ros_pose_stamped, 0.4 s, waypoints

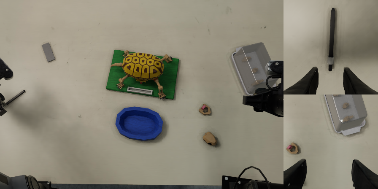R 228 -311 195, 40 -2 -91, -6 -100 -1, 59. L 272 440 52, -4 3 -100, -73 -69 1, 32. Camera 7 -7 865, 33 1 -94, 0 -100 -1
right_pose: {position: {x: 0.2277, y: -0.3109, z: 0.1954}, orientation: {x: 0.978, y: -0.029, z: 0.207, w: 0.003}}
right_gripper: {position: 0.0595}
left_pose: {position: {x: 0.2722, y: 0.4398, z: 0.0518}, orientation: {x: -0.918, y: 0.396, z: 0.023, w: 0.007}}
left_gripper: {position: 0.0321}

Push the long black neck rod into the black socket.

right_pose: {position: {x: 0.2272, y: -0.3110, z: 0.1963}, orientation: {x: 0.978, y: -0.029, z: 0.206, w: 0.004}}
right_gripper: {position: 0.0599}
left_pose: {position: {x: 0.2722, y: 0.4418, z: 0.0118}, orientation: {x: -0.912, y: 0.409, z: 0.018, w: 0.004}}
left_gripper: {position: 0.0336}
